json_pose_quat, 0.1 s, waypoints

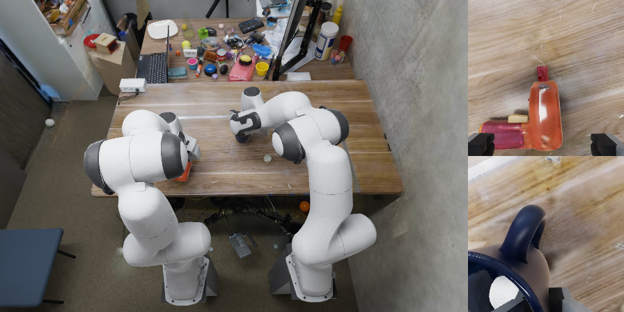R 598 -36 84, 0 0 -100, -42 -91 0, 7. L 432 285 133, 0 0 -100, -28 -96 0, 77. Camera -192 43 1179, 51 0 -86, -2 -100 -1
{"right": {"position": [0.598, -0.036, 0.084], "rotation": [0.001, -0.976, 0.216, 0.001], "gripper": 0.007}, "left": {"position": [0.432, 0.285, 0.133], "rotation": [0.001, -0.990, 0.143, 0.001], "gripper": 0.077}}

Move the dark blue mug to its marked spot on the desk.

{"right": {"position": [0.600, -0.034, 0.085], "rotation": [0.001, -0.976, 0.217, -0.001], "gripper": 0.000}, "left": {"rotation": [0.002, -0.990, 0.143, 0.000], "gripper": 0.078}}
